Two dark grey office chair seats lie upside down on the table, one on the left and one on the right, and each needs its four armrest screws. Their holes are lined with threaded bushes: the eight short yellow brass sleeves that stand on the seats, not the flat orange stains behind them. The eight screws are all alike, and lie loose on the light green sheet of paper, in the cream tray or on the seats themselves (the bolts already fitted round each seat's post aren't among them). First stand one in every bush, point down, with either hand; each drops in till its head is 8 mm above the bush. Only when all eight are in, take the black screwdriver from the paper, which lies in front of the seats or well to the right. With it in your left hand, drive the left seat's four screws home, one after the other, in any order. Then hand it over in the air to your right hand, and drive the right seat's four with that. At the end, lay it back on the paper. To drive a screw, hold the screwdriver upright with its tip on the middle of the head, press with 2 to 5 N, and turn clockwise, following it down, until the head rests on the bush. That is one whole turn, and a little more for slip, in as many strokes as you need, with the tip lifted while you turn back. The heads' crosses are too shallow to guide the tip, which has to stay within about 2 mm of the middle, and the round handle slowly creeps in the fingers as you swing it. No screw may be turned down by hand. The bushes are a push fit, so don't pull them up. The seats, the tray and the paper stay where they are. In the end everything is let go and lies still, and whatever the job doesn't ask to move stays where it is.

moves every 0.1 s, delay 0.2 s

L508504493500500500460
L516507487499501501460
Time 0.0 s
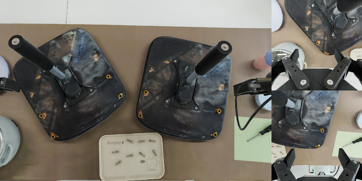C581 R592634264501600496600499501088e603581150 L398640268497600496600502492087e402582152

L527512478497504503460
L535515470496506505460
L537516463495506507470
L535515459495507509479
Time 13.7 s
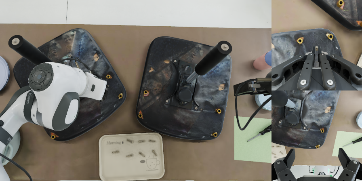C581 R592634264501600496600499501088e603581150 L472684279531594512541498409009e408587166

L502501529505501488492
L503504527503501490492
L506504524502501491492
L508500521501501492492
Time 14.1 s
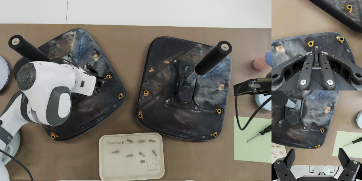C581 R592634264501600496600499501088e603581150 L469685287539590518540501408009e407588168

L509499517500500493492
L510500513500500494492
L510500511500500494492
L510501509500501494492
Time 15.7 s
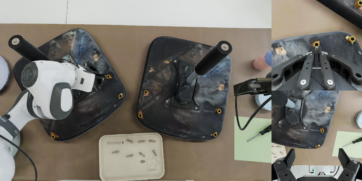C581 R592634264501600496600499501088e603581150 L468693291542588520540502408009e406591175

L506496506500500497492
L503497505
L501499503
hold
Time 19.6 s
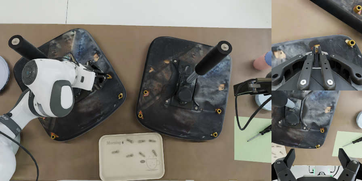C581 R592634264501600496600499501088e603581150 L470693292546587519539499408009e405592176

L501506502
L501507502
L501508502
L501508502
L501508502
L501506501
L501506501
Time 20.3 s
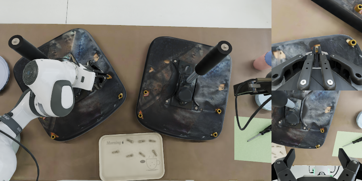C581 R592634264501600496600499501088e603581150 L470694293546587519539500408009e405593177

L501505501
L501505501
L501505500
L501503500
hold
L501498500
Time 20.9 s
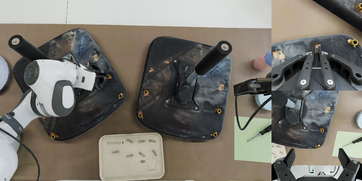C581 R592634264501600496600499501088e603581150 L470695293546587519539500408009e405593178

L501498500
L501498500
L501498500
L500498500
L500498500
L500498499
L500498499
L500498499
L500498499
L500498499
L500498499
L499498499
L499498499
L499498499
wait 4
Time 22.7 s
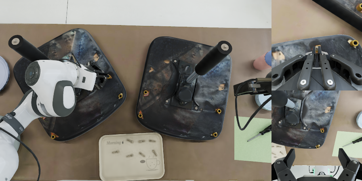C581 R592634264501600496600499501088e603581150 L470695293546587520539500408009e405593178

hold
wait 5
L499501500499500500518
L500500500499500500518
L500500500499500500518
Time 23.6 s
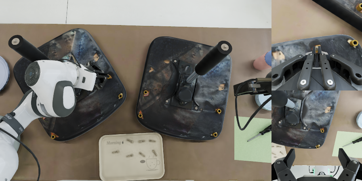C581 R592634264501600496600499501088e603581150 L470695293546587520539500408009e405593178

L500500500499500500508
hold
hold
hold
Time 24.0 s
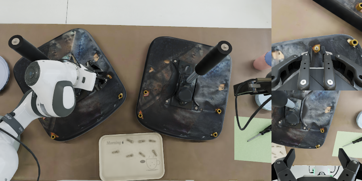C581 R592634264501600496600499501088e603581150 L470696292546587519539500408026e405593178

L500499502
L500499502
L501499502
L501499502
L501499502
hold
L503492495
L506484488501501501500
L511480474503503507500
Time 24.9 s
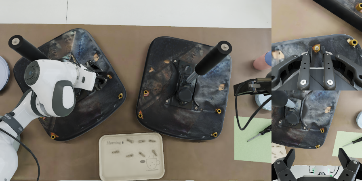C581 R592634264501600496600499501088e603581150 L470695292546587519539499408026e405593177

L515479463505506513500
L513484461504506514500
L512489455505507517500
L508493454505508520500
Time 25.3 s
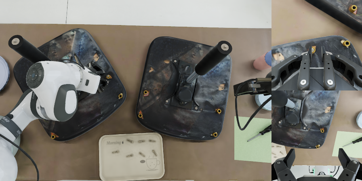C581 R592634264501600496600499501088e603581150 L474690288540589519536504407026e407590173

L507497454505509522500
L509498453505510523500
L509499454505511523500
L509500455504511523500
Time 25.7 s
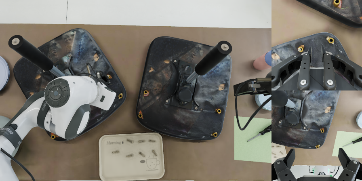C581 R592634264501600496600499501088e603581150 L478686276523595521525515404026e411586164

L510501456503511523500
L511502457502512523500
L514503457501512523500
L516503458500513523500
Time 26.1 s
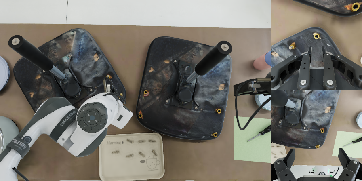C581 R592634264501600496600499501088e603581150 L481685264500597524510524403026e414585157

L518503459499513523500
L520504460499513522500
L522507461497512522500
L525512462496512522500
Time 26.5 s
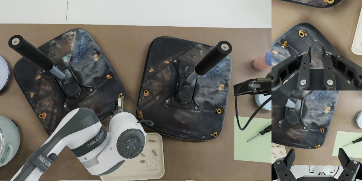C581 R592634264501600496600499501088e603581150 L482685252478594526493525404026e417584155

L528518462494512522500
L530523462492512522500
L531529461491511522500
L532532461490510521500
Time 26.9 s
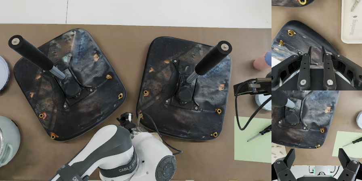C581 R592634264501600496600499501088e603581150 L485684239457585530477521405026e421586156

L528529470491508515500
L527534471491506512500
L524537471492506511500
L523538470492505511500
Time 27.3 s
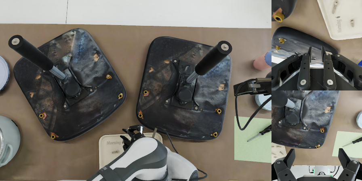C581 R592634264501600496600499501088e603581150 L490688228442576530466511407026e429591162

L521533474493505508500
L520534479494503504500
L517533484494502502500
L514531487495502500500
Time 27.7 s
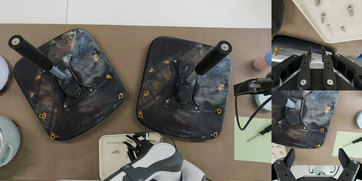C581 R592634264501600496600499501088e603581150 L493695222435570530462504408026e436596167

L512529488495502500500
L512524489495502500500
L512524490495502499500
L512523491495502499500
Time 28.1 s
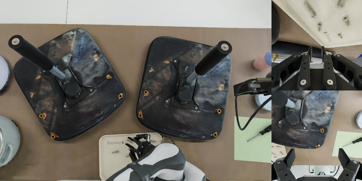C581 R592634264501600496600499501088e603581150 L494701219434569529462503407026e439599169

L512524491496502499500
L512525492496502499500
L512524492496503499500
L512524492495503498500
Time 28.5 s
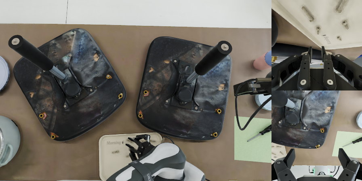C581 R592634264501600496600499501088e603581150 L494703219433569529462503407026e440600170

L512523493495503498500
L512521493495502498500
L511519493495502498500
L511518494496502498500
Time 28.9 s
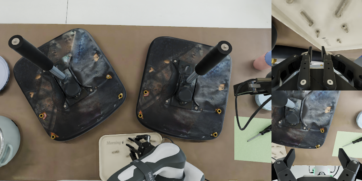C581 R592634264501600496600499501088e603581150 L495705218433568529462503407026e440600171

L512517494496502498500
L512517494496502498500
L512517494495503498500
L510515494496502499500
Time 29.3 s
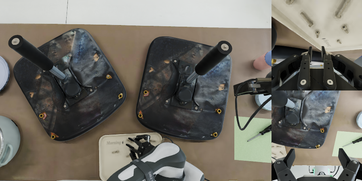C581 R592634264501600496600499501088e603581150 L495706218433569529462503407026e441601171

L507511496496502499500
L504505498
hold
L500497500
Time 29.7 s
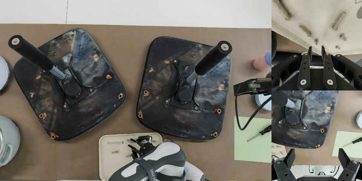C581 R592634264501600496600499501088e603581150 L497710217435570528461501408026e442603173

L499496500
L498497499
L498497499
L497497499
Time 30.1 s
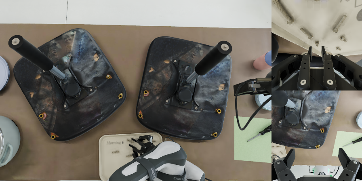C581 R592634264501600496600499501088e603581150 L498711217435571528460500408026e442603173

L497497499
L497497499
L497497499
L497498499
L497498499
L497498499
L497499499
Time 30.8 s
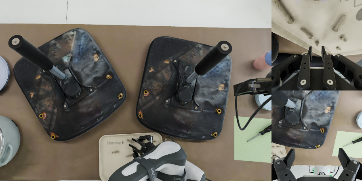C581 R592634264501600496600499501088e603581150 L498710217435571528460499408026e442603173

L497500498
L497500498
L497501498
L498500498
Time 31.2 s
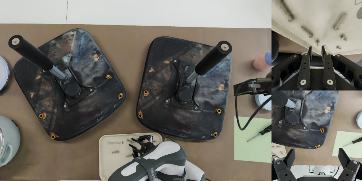C581 R592634264501600496600499501088e603581150 L498710217435571528460500408026e442603173

hold
hold
hold
hold
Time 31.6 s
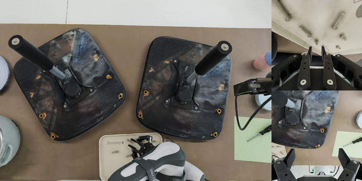C581 R592634264501600496600499501088e603581150 L497710217435571528460499408026e442602173

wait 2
L501505500
L502508500
L502510500
L503513500
L503514501
L503515502
L504515503
L504516503
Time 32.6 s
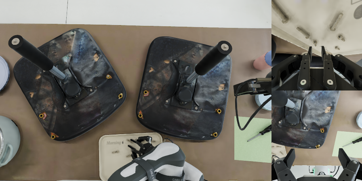C581 R592634264501600496600499501088e603581150 L497711216435571528459499409026e442602173

L504515503
L504515504
L504514504
L505513504
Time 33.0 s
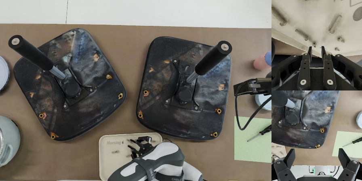C581 R592634264501600496600499501088e603581150 L497712216435571528459498409026e442602173

L505512504
L505512505
L505510505
L505507505
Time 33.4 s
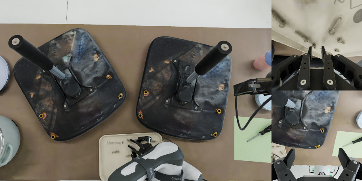C581 R592634264501600496600499501088e603581150 L497713215435571527460498409026e442603173

L505503505
L505502505
L505502505
L505502504
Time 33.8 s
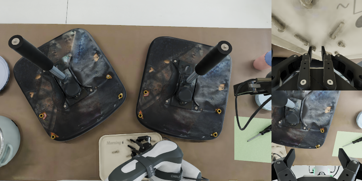C581 R592634264501600496600499501088e603581150 L497715216435571527461499408026e442604174

L505502504
L505502503
L502499502
L499496499
L501496501
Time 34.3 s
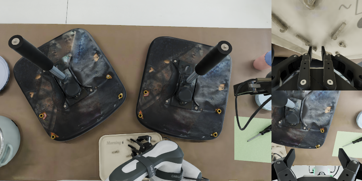C581 R592634264501600496600499501088e603581150 L497715216435571527461499408026e442604174

L504497502
L504497502
L503497502
L502497501
L502497501
L502497501
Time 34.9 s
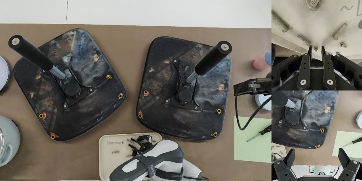C581 R592634264501600496600499501088e603581150 L497715216435571527461499408026e443604174

L502497501
L501497500
L500497500
L499497500
L499497500
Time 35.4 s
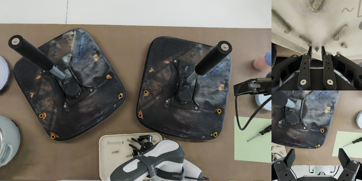C581 R592634264501600496600499501088e603581150 L498715217436571528460500408026e443604174

L498497500
L498497500
L498497500
L498497500
L499498500
hold
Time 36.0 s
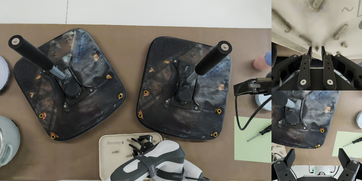C581 R592634264501600496600499501088e603581150 L498714217435571528460500408026e443604174

hold
L500500500
L500501500
L500502500
L499503500
L499504500
L499504500
L500504500
L500504499
L500504499
L500504499
L500504500
L500503500
L500503500
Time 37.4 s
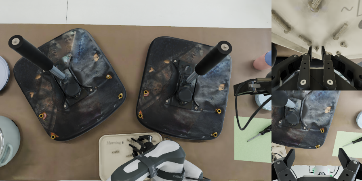C581 R592634264501600496600499501088e603581150 L498714217435571528460499408026e443605174

L500502500
L500502500
L500502500
L500502500
L500502500
L500502500
L500502500
L500502500
L500502500
L500502500
L500502500
L500501500500500500474
L500501500500500500474
L500501500500500500474
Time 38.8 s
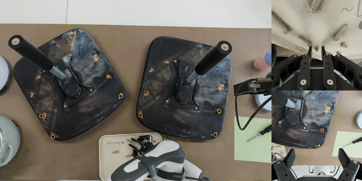C581 R592634264501600496600499501088e603581150 L498715217435571528460499408026e443605174

L498501497499499500490
L498501496499499500492
L498501496499499500492
L497489497499499500492
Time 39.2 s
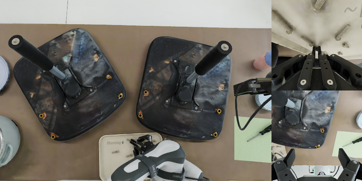C581 R592634264501600496600499501088e603581150 L498715217435571529459500409009e443604174

L495478497
L485459500499499499492
L474439503498499498492
L458428508496499493492
L461437506496500494492
L451440507495501490492
L449453505495502488492
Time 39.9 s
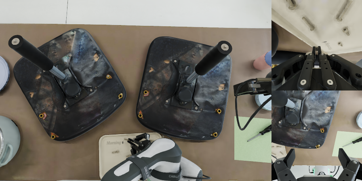C581 R592634264501600496600499501088e603581150 L494705220437574526461499408009e437599171

L447461504494502486492
L446464504494502485492
L445467504494502484492
L445469505494502483492
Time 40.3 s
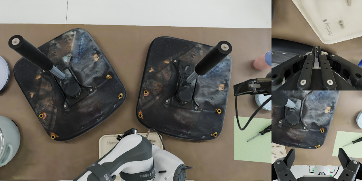C581 R592634264501600496600499501088e603581150 L483695224447583520461497408009e424588159

L450472505495502484492
L451475505495503484492
L453477504495503483492
L459480503495503484492
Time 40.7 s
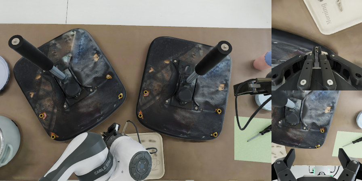C581 R592634264501600496600499501088e603581150 L468690228462592512461496408009e415582143

L459481504495502483492
L459482504495502481492
L465483503495503483492
L462484504495503482492
